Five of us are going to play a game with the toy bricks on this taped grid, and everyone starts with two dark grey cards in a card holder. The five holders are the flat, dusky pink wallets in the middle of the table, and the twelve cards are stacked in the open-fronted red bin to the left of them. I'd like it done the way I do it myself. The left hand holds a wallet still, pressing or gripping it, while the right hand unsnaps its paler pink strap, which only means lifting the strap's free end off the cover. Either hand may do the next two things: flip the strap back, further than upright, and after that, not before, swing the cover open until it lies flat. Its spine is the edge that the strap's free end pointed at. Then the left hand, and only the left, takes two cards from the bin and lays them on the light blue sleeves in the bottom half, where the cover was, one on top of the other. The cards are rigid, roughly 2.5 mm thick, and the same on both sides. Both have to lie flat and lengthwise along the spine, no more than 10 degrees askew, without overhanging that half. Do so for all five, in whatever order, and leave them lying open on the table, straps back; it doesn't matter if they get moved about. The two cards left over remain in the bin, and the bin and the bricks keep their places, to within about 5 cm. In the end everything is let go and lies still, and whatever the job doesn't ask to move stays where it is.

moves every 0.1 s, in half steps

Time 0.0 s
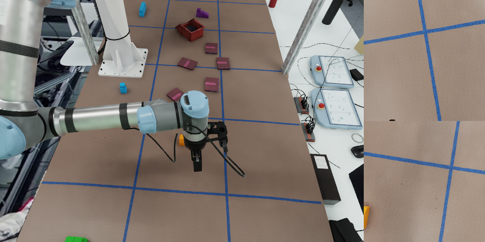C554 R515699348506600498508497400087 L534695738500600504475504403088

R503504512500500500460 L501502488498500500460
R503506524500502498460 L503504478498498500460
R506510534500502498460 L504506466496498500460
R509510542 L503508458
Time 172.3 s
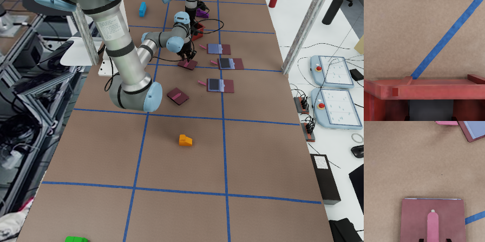C554 R508738534509598519590500457031 L515746622500600500558500418054

L500500502500500500460
L500500502500500500460
L500500502500500500460
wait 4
L500488502
L500476500
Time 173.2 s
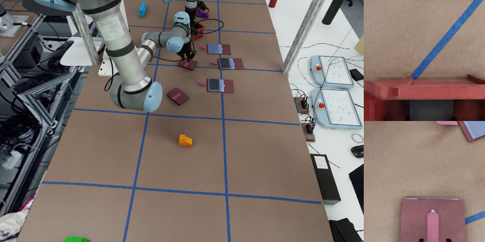C554 R508738534509598519590500457031 L515746622500600500558500418054

L500436500
L500398498
L500368498
L500348500
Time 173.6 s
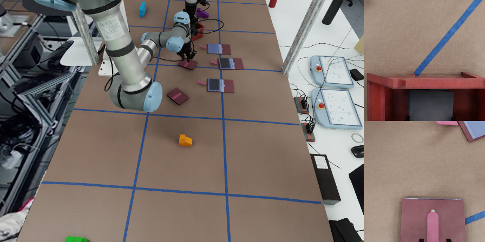C554 R508738534509598519590500457031 L515736622500600500558500418054

L500338500
L500334500
L500332500
L500330498
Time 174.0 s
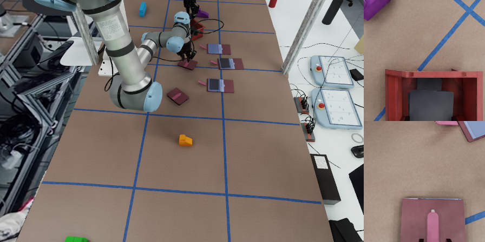C554 R508738534509598519590500457031 L515719622500600500558500418054

L500370498
L500410498
L500448498
L500472498
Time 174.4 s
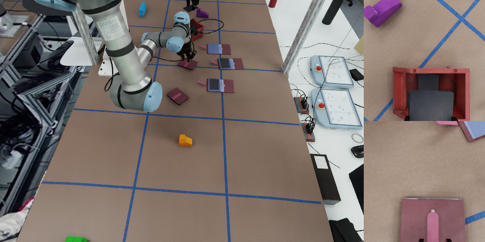C554 R508738534509598519590500457031 L515704622500600500558500418054

L500484496
L500492496
L500498498
hold
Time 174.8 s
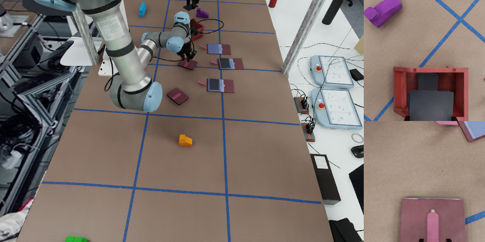C554 R508738534509598519590500457031 L515702622500600500558500418054

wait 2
L506506494500498500490
L519520483500490500490
L540540466500478500490
L563562446500464500490
L586584425500452500490
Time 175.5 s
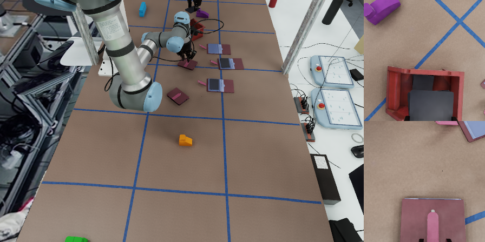C554 R508738534509598519590500457031 L520706619500600500564500423054

L604602404500440500490
L617612387500430500490
L625618372500422500490
L626618364502418500490
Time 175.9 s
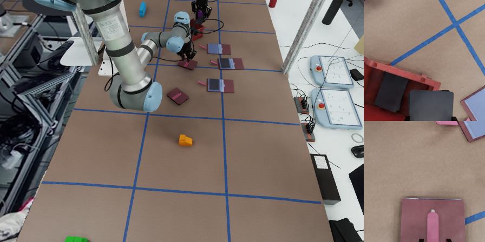C554 R508738534509598519590500457031 L531717608500600500580500440054

L622612360502418500490
L614602361500420500490
L602590370500424500490
L587576383500432500490
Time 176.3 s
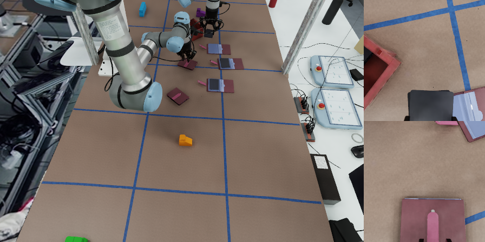C554 R508738534509598519590500457031 L547731590500600500597500474054

L568560402500444500490
L550544427500460500490
L529530450500474500490
L516518471500486500490
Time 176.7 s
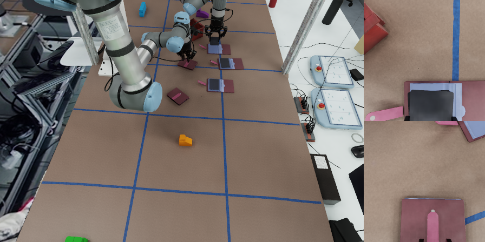C554 R508738534509598519590500457031 L554736581500600500600500492054

L507510484500492500490
L501506490
L500504494
L498504496
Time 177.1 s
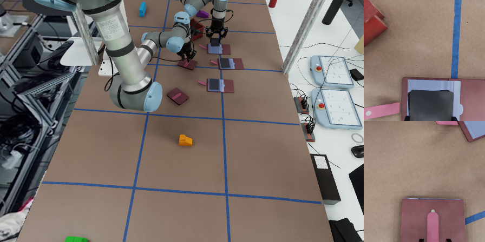C554 R508738534509598519590500457031 L555737579500600500600500496054

L498504496
L498504496
L498502498
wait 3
L498512498
L494524498500504500490
L494528500
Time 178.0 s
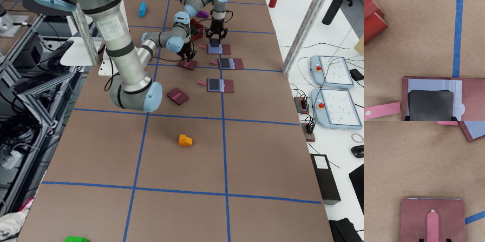C554 R508738534509598519590500457031 L555739579500600500600500496054

L494536500
L494542502
L496540504
L496536504
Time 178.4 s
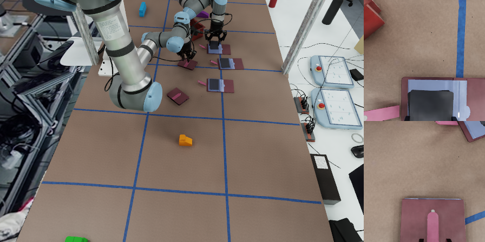C554 R508738534509598519590500457031 L554743578500600500600500494054

L498532504
L498526504
L498524504
L498520502
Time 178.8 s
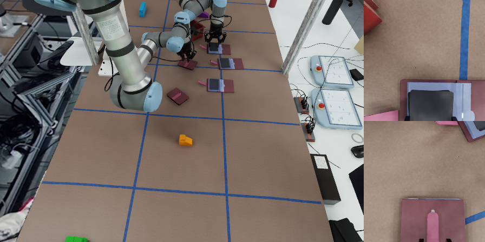C554 R508738534509598519590500457031 L554746579500600500600500494054

L498516502
L500512502500502500514
L500506502500502500511
L500504502500502500511
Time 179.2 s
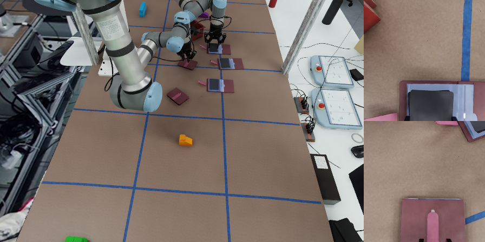C554 R508738534509598519590500457031 L554747579500600500600500494054

L500502502500502500511
L500502502500500500511
hold
hold
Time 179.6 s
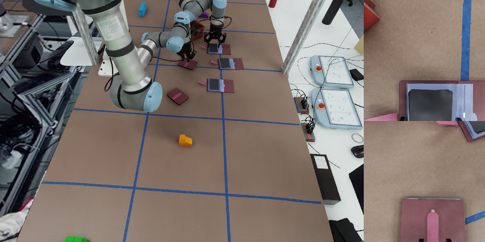C554 R508738534509598519590500457031 L554748579500600500600500494065

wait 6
L500488500
L500476500
L500448498500500500460
L502422498500500500460
L504392500500500500460
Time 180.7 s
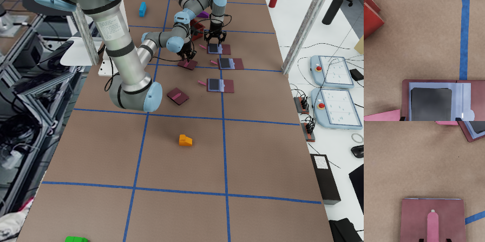C554 R508738534509598519590500457031 L553743579500600500600500494060

L502370500
L502392500500500500460
L502422500500500500460
L502452500500500500474
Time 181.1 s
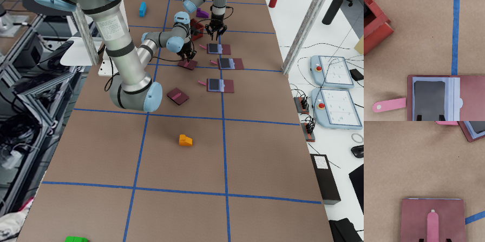C554 R508738534509598519590500457031 L553731579500600500600500494023

L502474500500500500475
L502484498500500500480
L502490498500500500492
L504492496
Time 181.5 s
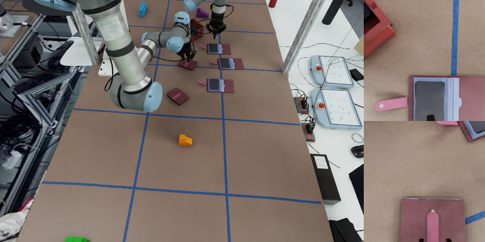C554 R508738534509598519590500457031 L553729579500600501600500494000

L504492496
L504492496
L504492496
L504494496
L504494496
L504494498
L502496498
L502496498
L502496498
L502496498
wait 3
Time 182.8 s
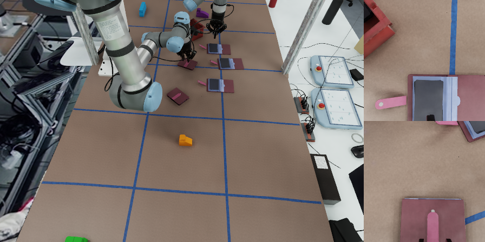C554 R508738534509598519590500457031 L554728579500600501600500494000

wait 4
L496506496498506498500
L485516487496516496500
L468534472489534491500
L445554457485554485500
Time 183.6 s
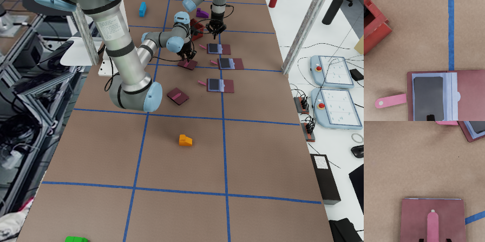C554 R508738534509598519590500457031 L553729578501600499600499490000

L422566439479574479500
L399572424472590472500
L376572411468600466500
L356564404464606460500
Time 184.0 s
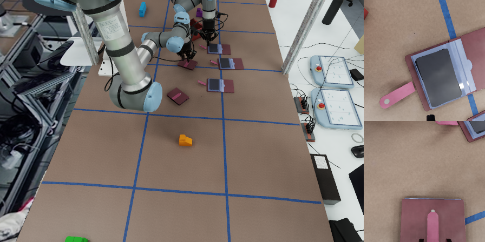C554 R508738534509598519590500457031 L542737568510598486588485455000

L338550404459608456500
L328532408457604454500
L327512416457598452500
L331496428457588454500
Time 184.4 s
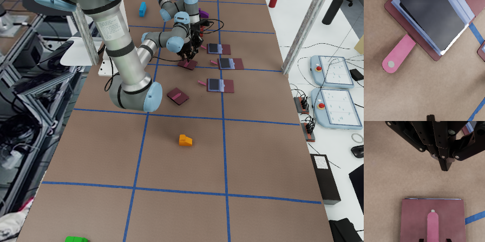C554 R508738534509598519590500457031 L523742557516591463556460427000

L346484443461574458500
L371480458468558464500
L402482472476542473500
L437488484485526483500
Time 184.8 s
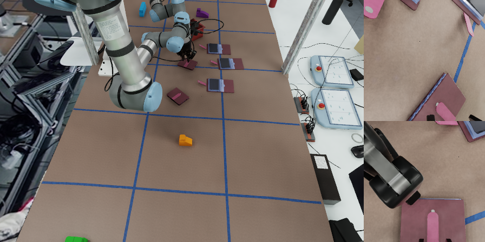C554 R508738534509598519590500457031 L507740551518582446529443423000

L461494492491516490500
L480498497496508496500
L488500501
L492502502
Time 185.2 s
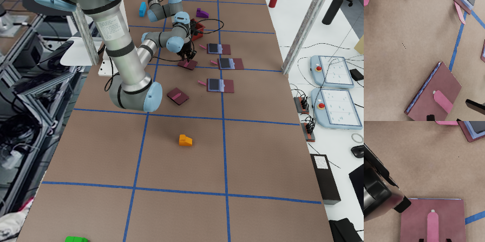C554 R508738534509598519590500457031 L504739550517580443523440423000

L494502502
L494502502
L496502502
L496502502
L498502500
L498502500
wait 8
R502504508500500500494 L500510502
R505508514500500500494 L500518502
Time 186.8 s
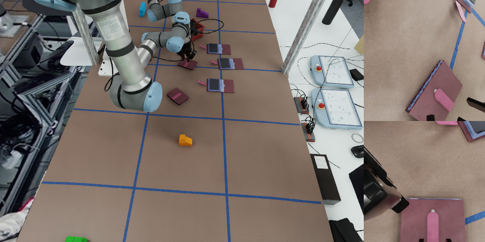C554 R508738534509598519590500457031 L503739550517580443523440423000

R507510516500500500494 L500520500
R507512520 L500522500
R507514520 L500522498
R507516520 L500522498
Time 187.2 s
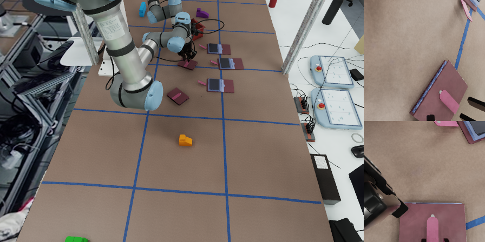C554 R509740536509598519590500457025 L503742550517580443523440423000

R505512516 L502518498
R503514516 L502516498
R501512514 L502514500
R501514514 L500512500
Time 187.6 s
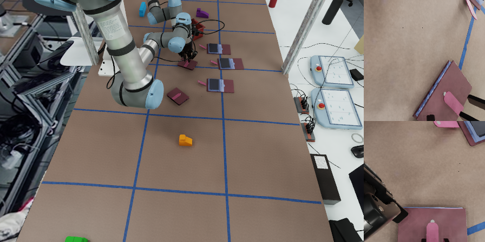C554 R510741538509598519590500457025 L503745550517580443523440423000

R501514512 L500512500
R501512512 L500510498
R501512510 L500508498
R501512510 L500504498
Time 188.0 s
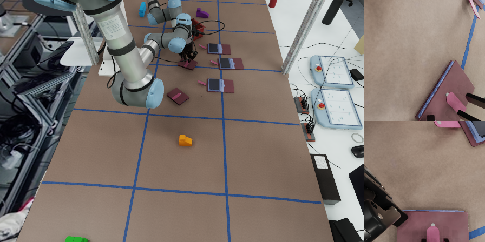C554 R510743538509598519590500457025 L503746550517580443523440423000

R500510508
R498510508
R498510506
R498508506
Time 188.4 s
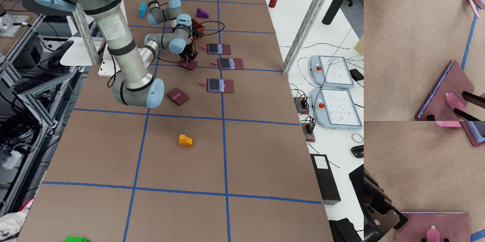C554 R511744539509598519590500457025 L503746550517580443523440423000

R498508506
R498508506
R498508506
R498508506
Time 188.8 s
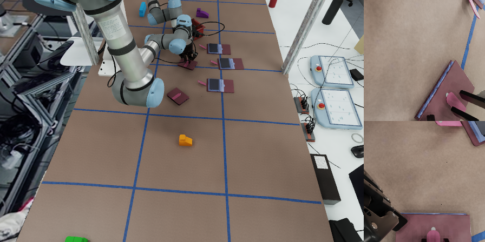C554 R511745539509598519590500457025 L503746550517580443523440423000

R498508504
R498508504
R498508504
R498508504
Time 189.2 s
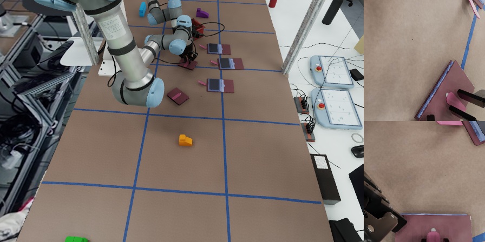C554 R511746539509598519590500457025 L503746550517580443523440423000

R498506504
R498504504
R496502504
R496502504
R496502502
R496502502
hold
hold
hold
hold
R498500502
R498498502
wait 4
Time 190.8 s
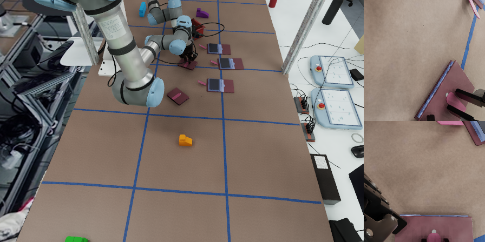C554 R511747540509598519590500457025 L503746550517580443523440423000

R498500500500498502474
R498500500500498500474
R498500500500498500474
hold
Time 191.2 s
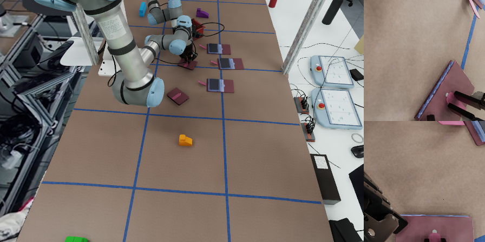C554 R511746540509598519591500458017 L503746550517580443523440423000

R498500500500500500482
R498500500500500500483
R498500500500500500483
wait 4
R498496500508500498490
R498492500518500493490
R498486498533500486490
R498482496545500479490
